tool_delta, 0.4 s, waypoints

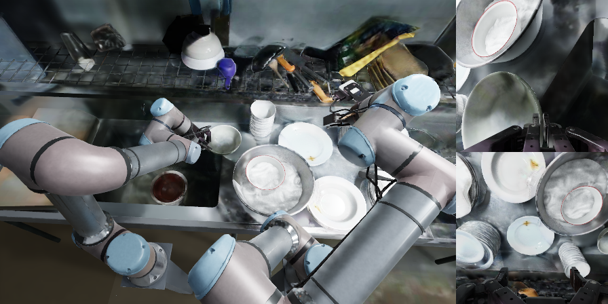R 353 582 484, 2 87 49, -100 1 3, 88. L -94 900 617, 51 86 1, -76 45 -47, 8. Camera 1002, 0 83 55, 100 1 0

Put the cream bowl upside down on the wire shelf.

L484572428467457495492
